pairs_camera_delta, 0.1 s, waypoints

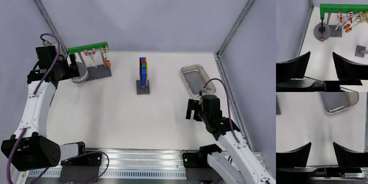R 308 107 810, 6 -24 97, 100 6 -4, 84. L -349 -94 758, -19 -31 93, 97 -21 12, 83. Camera 854, -1 -52 -85

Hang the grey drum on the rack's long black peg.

done
